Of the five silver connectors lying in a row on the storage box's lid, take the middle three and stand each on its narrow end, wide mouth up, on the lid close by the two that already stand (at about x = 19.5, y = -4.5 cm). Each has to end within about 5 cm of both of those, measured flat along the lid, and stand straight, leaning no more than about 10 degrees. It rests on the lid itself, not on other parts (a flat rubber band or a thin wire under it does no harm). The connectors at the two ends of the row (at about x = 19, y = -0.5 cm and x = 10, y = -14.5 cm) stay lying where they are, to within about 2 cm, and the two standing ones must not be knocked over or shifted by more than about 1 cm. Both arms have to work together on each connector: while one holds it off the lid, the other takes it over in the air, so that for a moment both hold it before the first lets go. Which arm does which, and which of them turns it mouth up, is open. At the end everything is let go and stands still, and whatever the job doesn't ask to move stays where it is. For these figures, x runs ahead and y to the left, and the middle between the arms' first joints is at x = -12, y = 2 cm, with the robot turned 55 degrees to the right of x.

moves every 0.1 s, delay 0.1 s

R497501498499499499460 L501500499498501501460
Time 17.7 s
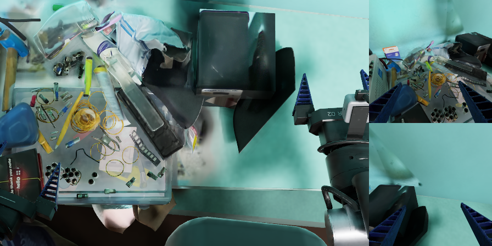C577 R566720326493524597600499507104e579714194 L432722288535525590593502464104e401660172

R495502495498498499460 L503501499496502502460
R488503490496495498460 L507501497491505505460
R482505485494493497460 L509500496487508507460
R478505482493491496463 L512499495484512507460
R476505481492490496480 L513500494482514506475
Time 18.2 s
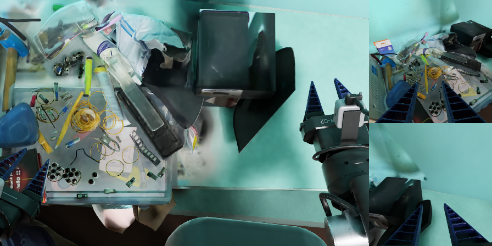C577 R559722320485532594598496517027e583712193 L435723287541544580588502453028e395647183

R476505480493490496494 L514501493481517504491
R476504481494489496500 L513502493479519502500
R476505480494489497500e521490503 L511504493479520500500
R477504481494489497500 L512507492478521498500e503467575
R476505480494488497500 L513510492478522498500e500491562
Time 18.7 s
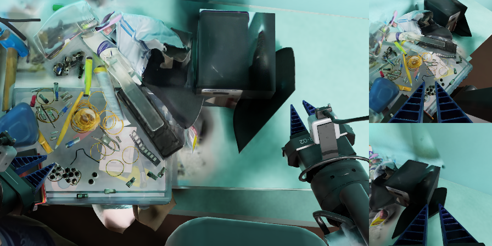C577 R547725310471545584593493536022e592708194 L441723283560566545570483431020e387624215

R476504481495488498500 L513512492479522498500e494512548
R476505480496488498500 L511513494484520500500e492523536
R477505480497488498500 L509512497489517501500
R477506480496487499500 L510511497493514502500
R477505480497488499500 L510511497496513504500
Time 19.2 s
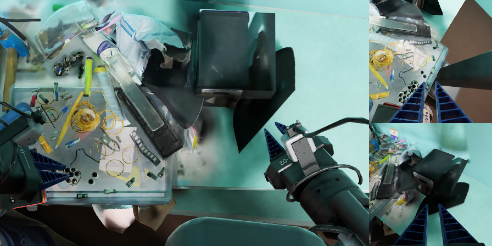C577 R535728299454552572582494557022e600704196 L447729279568573504545463419020e385628234

R477504481498488499500 L511510496499512507500
R476505479497488499500 L512510497502512509500
R476504480498488500500 L513509496505512512500
R476504480499488501500 L513509495507511514500
R477505480499487501500 L515509495509510516500
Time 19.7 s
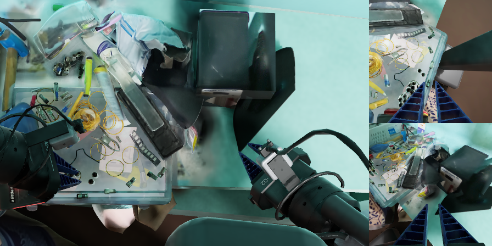C577 R523731289439554558567497574022e605700200 L451736277550586495534474410020e385635243

R478506480499487501500 L515509494510511518500
R478506480499488502500 L515508493509512518500e510510531
R477506480499488503500 L515508494508512517500e516513541
R478507480500488503500 L512510494506513518500
R478507480501488503500 L513510493503513516500
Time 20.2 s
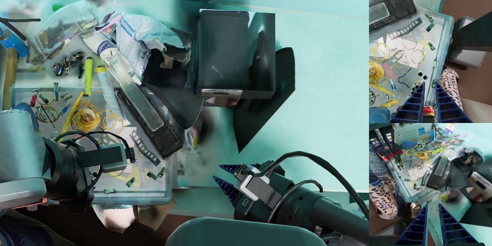C577 R511733279425552542549499587021e608698204 L457741275518598502521498402020e391642257

R480506481501489503500 L512509494501512513500
R481506483501490503500 L510508495499511511500
R487505488500493502500 L506506497499507507500
R493504493500496502500 L504504499499504504500
R497502497 L501502500499502503500e510497509
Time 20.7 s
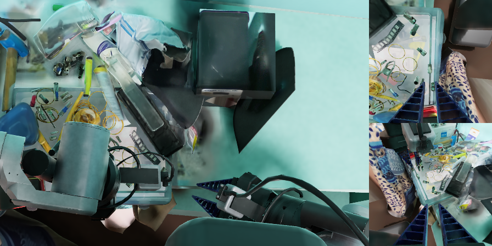C577 R502735272417547531535500594021e609698206 L461745273501600500505500400020e402650273

R500502499 Le506495505
hold
hold
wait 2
L502510500
L504519500
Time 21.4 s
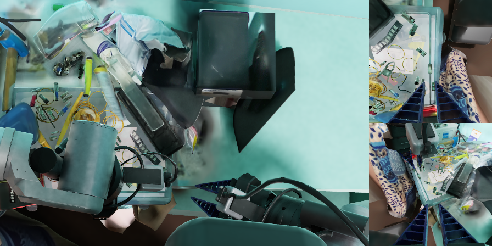C577 R502735271417547531534500594021e609698207 L462746273500600500504500400020e405651276

L503523499500500499500
L502524499
L500520498e507506505
L499515499e507502505
L499509502
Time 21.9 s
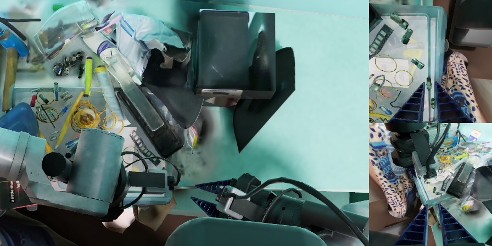C577 R502735271417547530534500594021e609698207 L463757273501600500504500400020e407656277

L499506500
L500503499500500500481
L500501500500500500481
L500501500500500500491
L500501500500500500491
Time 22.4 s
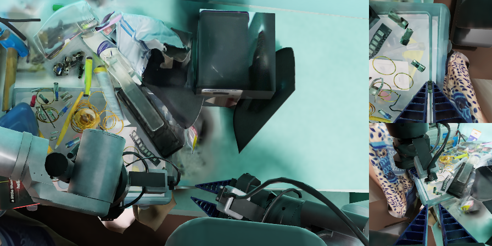C577 R502735271417547530534500594021e609698207 L463758273501600501505501400010e408656278

L500501500500500500491
L500494500
L500487500
L500480501500494500491
L501478502500488499491
L504479505498473494491
L506480506497460491491e481480483
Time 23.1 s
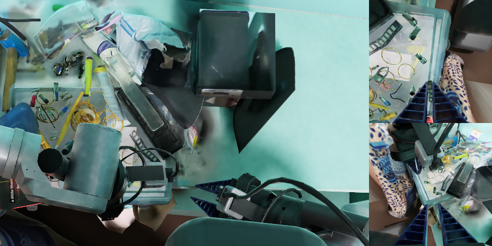C577 R502735271417547530534500594021e609698207 L464749273505600498527497404010e404651274

L508481509493452487491e476479475
L510481509489449484491
R497499501500500501500 L508482512485447484491
R494497503500501503500 L508482511482449484491
R488494507500502507500 L507482512478450485491
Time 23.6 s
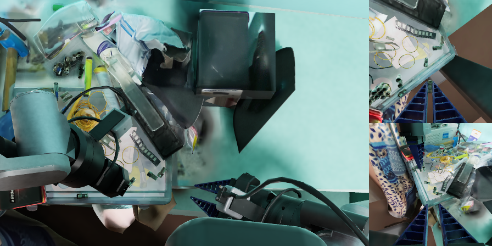C577 R501735272416545531535501594021e608699207 L469739277536593493588464469010e393643262

R483492509500502510500 L507482511474452485491
R479491511500503511500 L507483512470453486491
R478490512500503512500 L506485511467455487491
R477489512499503513500 L507490511464458488491
R478490513499503513500 L507495510461461488491e501508504
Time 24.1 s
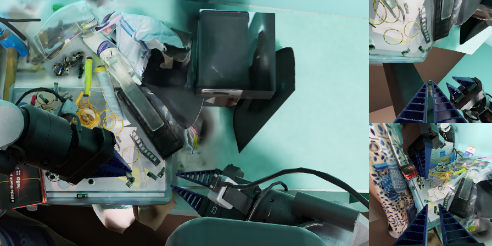C577 R491729278410527535539508592021e603704209 L474730282568573488560456567010e388643254

R478490512500502512500 L506499508461467489491e504510510
R480492511500502510500 L504502508463472491491
R486495507499501507500 L503501506474482494491
R492497504499500505500 L501502502483489496491
R496499503 L501500501492495498491
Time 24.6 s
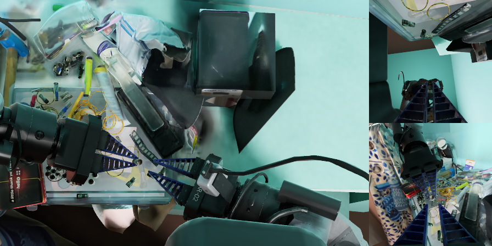C577 R482725282408512537539516591021e598708213 L477730285584553486517498598010e389648257

R499500501 Le502497504
Le502496503
hold
hold
hold
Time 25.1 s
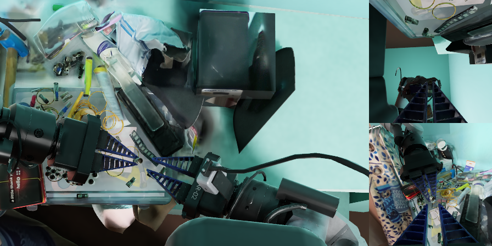C577 R482726283408511537539516591021e598708214 L477730285584553486517500599010e390648258

R494500502
R489501503
R489502503
R490502503
R493501502
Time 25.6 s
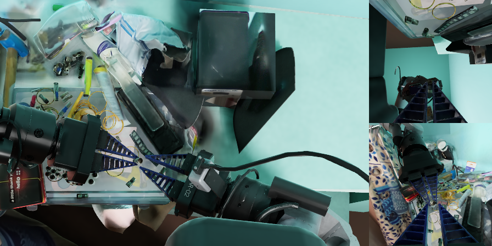C577 R478726284408511538539516591021e595710215 L477730285584553486517500599010e390648258

R496501501
R498501501500500500478
R499501500500500500478
R500501500500500500491
R500501500500500500492
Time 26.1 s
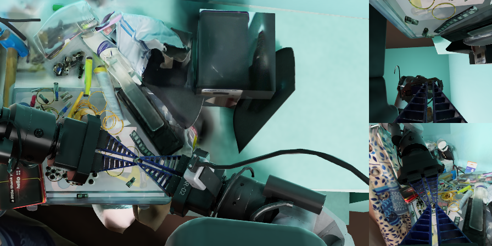C577 R477726284408511538539516591009e593711215 L477730285584553486517500599010e390648258

R499500500500500500492
hold
hold
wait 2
L500500500500500500514
L500500500500500500509
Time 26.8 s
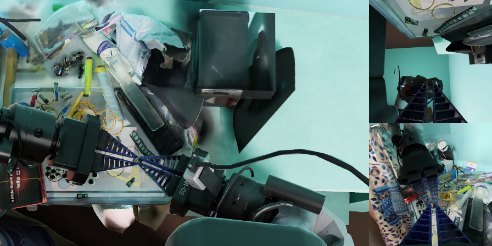C577 R477726285408511538539515591009e593711215 L477730285584553486517500599012e390648258

L500500500500500500506
hold
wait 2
L492497501
R499501500500500499491 L483495502
R489505501501497492491 L465495506505502500500
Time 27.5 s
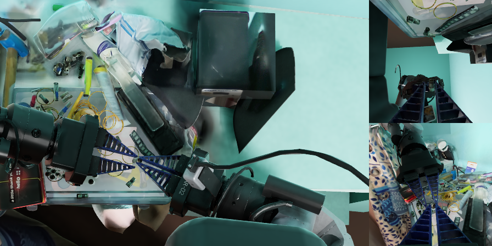C577 R477727284408512537539515591009e590712218 L474729285584552485517500599019e389647257

R481507503501493486491 L453494506509505500500
R471513506502489482491 L447498507519511501500
R465522507503485478491 L448502506529517501500
R462528506502482478491 L450503505533521501500
R463529506502481479491 L452502505535524501500
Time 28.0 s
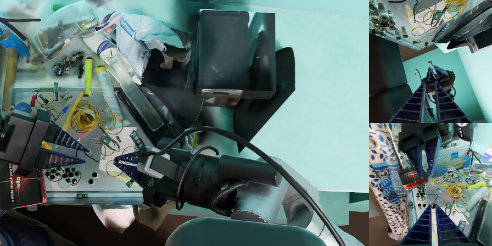C577 R461736286411542517520503598009e576713234 L450727287580558486542461582019e387644252

R467530506501482482491 L465501505535525500500
R471530505500483485491 L476501504535526500500
R484529505500490491491e479479533 L488501501534527500500e500490497
R494525504500496495491e493487518 L495501501533527501500e500488496
R501521502501499497491 L500500500530527501500
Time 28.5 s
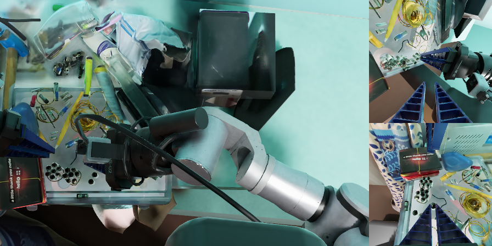C577 R450750287420560497496501600009e562705256 L439728288574567487568428513019e386641249

R500513501 L500499500528525500500
R500509500e502496505 L500499501519517500500
R500506500e503493508 L500500500511510501500
R501503501 L500500501506505501500
R501502501
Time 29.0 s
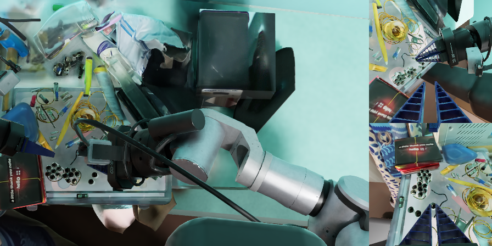C577 R449754287420560497496500600009e562703258 L439727288570571488566430471019e386638247

R501502501
R501502501
R501502501
R501502501
R501501501
R501501500
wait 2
R501501500500500499514
R501501500500500499511
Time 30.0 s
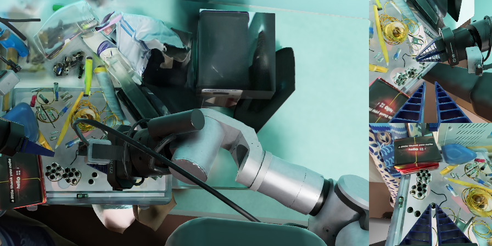C577 R449754287420560497497500600011e562703259 L439727288569571488566431471019e386638247

R500500499499500500507
R498497500
R499498501
R499498501
R502492500
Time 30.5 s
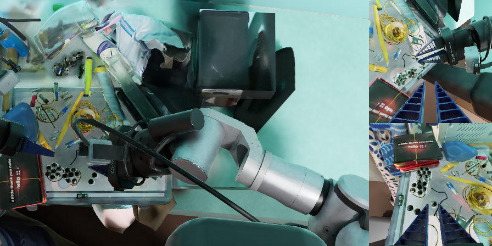C577 R450755287421561497496501600019e563703258 L439727288569571488566431471019e386638247

R506486500
R517481499501502501500 L501501499500500502500
R525480497501504501500 L502501499501501504500
R537484493501507502500e544500487 L512501497504503509500
R545487490501509503500e551502475 L520501495506504514500
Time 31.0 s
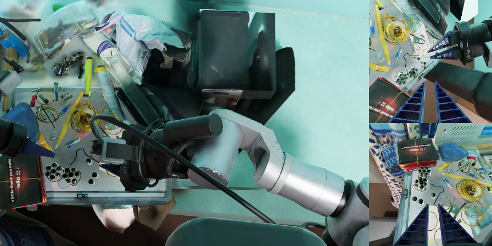C577 R461746287420559503504500600019e575702254 L439729288563577490572438469019e386637247

R551491486501510504500 L533505492508508516500
R552488487501511505500 L540512489509510517500
R554488487501511506500 L545518487508512516500
R553487488501511506500 L545522487507513517500
R550490488500510506500 L543524487506513518500
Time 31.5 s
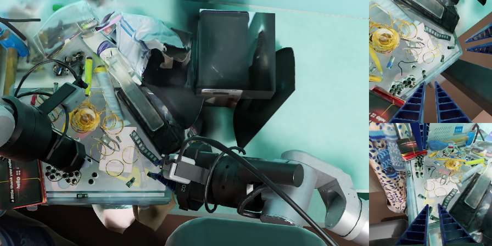C577 R489741282418553521524499597019e601700235 L458737284532594496581470450019e393638256

R546490490500510506500 L542525486505513518500
R533495493500507504500 L533524488504512517500
R519496494500504502500 L525523490504511516500e560515549
R508498497 L513517495502507512500e543510530
R502499499 L504511499501505508500
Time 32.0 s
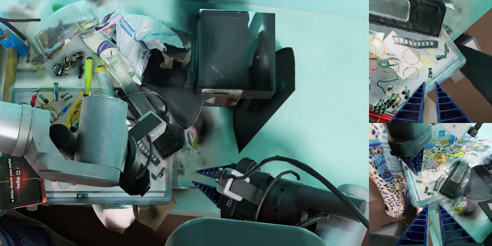C577 R503739278417547530534500594019e614692220 L473748279504600500574497433019e413645281

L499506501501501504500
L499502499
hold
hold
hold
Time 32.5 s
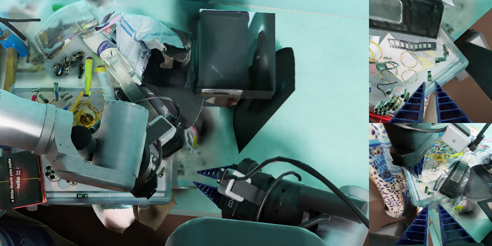C577 R503738278417547530534500594019e614691220 L473750279501600500573500432019e418648284

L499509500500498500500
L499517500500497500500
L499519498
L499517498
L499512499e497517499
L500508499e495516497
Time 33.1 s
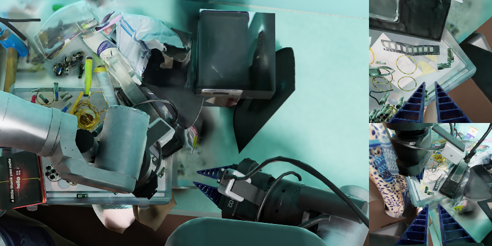C577 R503738278417547530534500594019e614691220 L473757279500600501575500434019e419652285

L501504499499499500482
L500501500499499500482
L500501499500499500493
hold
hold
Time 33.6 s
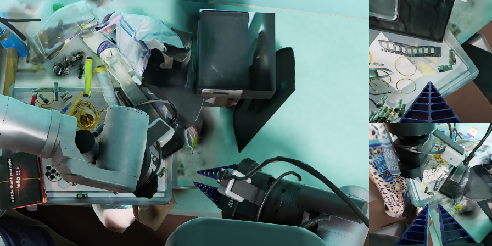C577 R503738278417547530534500594019e614691220 L473758280500600501576500435000e418655284

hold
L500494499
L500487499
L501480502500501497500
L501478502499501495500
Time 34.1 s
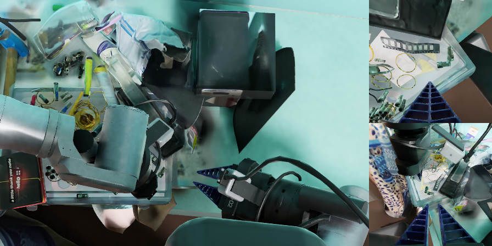C577 R503738278417547530534500594019e614691220 L473754279502600499576498435000e414652282

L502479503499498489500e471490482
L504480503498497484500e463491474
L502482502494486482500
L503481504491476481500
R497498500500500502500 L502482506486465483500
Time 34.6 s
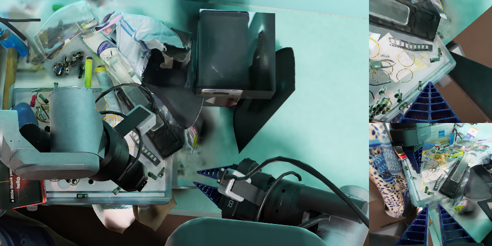C577 R503738278417547530534500594019e614692220 L474743280530595494582471451000e400647270

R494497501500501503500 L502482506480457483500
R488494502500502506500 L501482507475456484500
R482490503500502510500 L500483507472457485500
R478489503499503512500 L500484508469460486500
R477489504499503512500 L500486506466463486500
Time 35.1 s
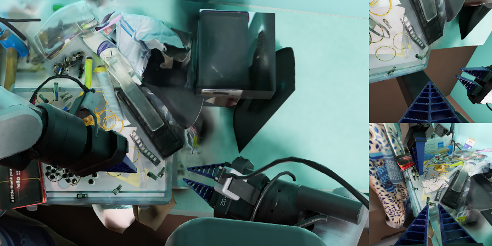C577 R496733280412535534537505593019e611695219 L477733282564576488573445541000e390645258

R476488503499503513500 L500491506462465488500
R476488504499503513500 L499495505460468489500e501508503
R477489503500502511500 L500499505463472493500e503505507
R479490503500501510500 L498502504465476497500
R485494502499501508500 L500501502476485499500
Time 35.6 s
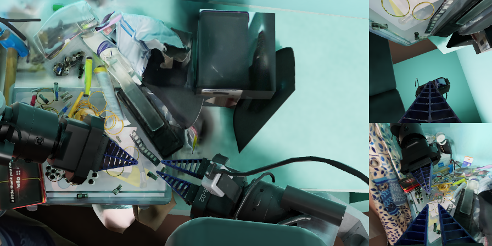C577 R484726282408515538540513591019e605701220 L477729285583554486524487596000e389648257

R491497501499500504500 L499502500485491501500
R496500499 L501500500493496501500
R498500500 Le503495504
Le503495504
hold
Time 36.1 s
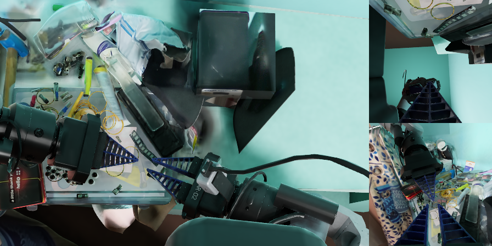C577 R482725283408511538539516591019e604702222 L477730285584553486516500599000e390648258

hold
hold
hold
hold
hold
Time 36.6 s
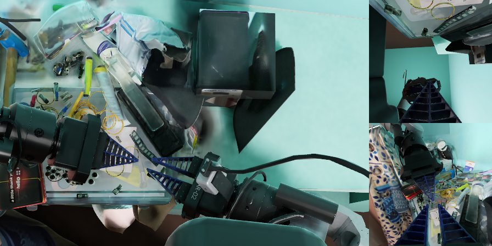C577 R482725283408511538539516591019e604702222 L477730285584553486517500599000e390648258

hold
R502502499500500499500 L500500500500500501518
R505503498500500498500 L500500500500500501518
R512506496501500494500 L498500499506503505513
R517509494501499491500 L497501498511506508500
R520510493500498489500 L497499496521515511500
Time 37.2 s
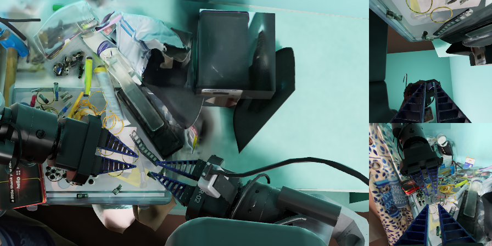C577 R486729280409519537539512591019e606701219 L477730285579560487521493598017e390644258

R522511492500498488500 L494501494529523514500e504472499
R522511492501498489500 L495502494532530514500e508473504
R522511492500498489500 L493507492532535514500
R522511492500497488500 L494512492530537514500
R521510492501497489500 L494515491527539515500
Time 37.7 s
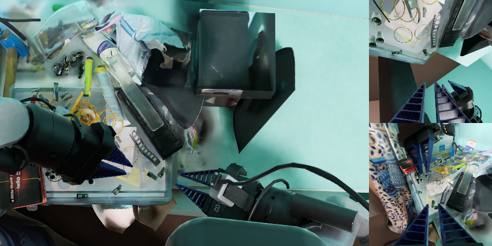C577 R497736276414539532536504593019e611696216 L472735281553585491574460555017e395634261

R516508494501498492500 L494516491524541515500e527479525
R511505496500498494500 L494516491521543515500e537475530
R506502498500499497500 L492517491518545517500
R502499500 L492517491515545518500
L493516492511542517500
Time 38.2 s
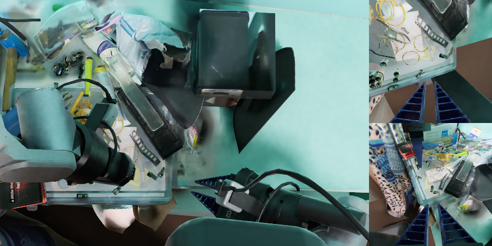C577 R502739274417547530534501594019e614693216 L467745277518598496593481468017e410627274

L496514494508538515500e538509526
L499510495504526510500
L500506498502517506500
L500503501501508503500
Le498506501
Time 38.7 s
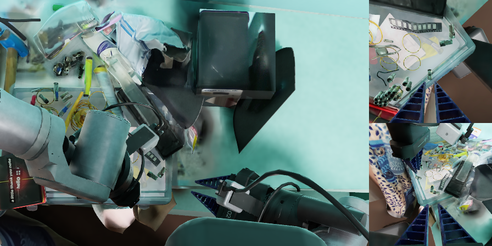C577 R502738274417547530534500594019e614692216 L466750275500600500572500431017e424629283

Le495505500
hold
hold
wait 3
L500509500500499500500
L500518500500498500500
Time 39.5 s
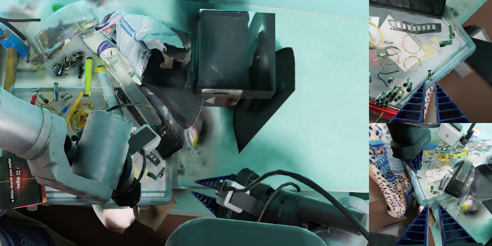C577 R502738274417547530534500594019e614692216 L467751276501600501572500431017e423632283

L499520498
L499518499e490528503
L500512499e486526500
L501507498
L501503499500499500483
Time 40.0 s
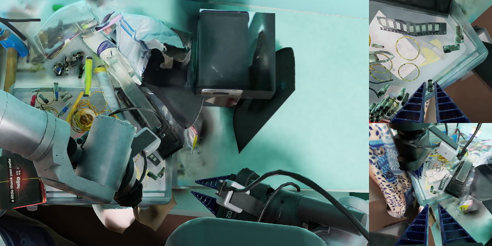C577 R502738274417547530534500594019e614692216 L466758276500600500573500432017e422641285

L499501499500499500483e496505499
L500501499500500500491e496505499
L500501499500500500491
L500501499499500500491
L500494499
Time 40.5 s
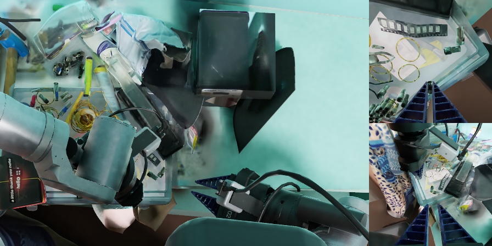C577 R502738274417547530534500594019e614692216 L466758276500600500574500433010e420641284

L500487499
L501481500500501497491
L502478500500501495491e476493486
L504479502498498490491e464495477
L506482502497497484491
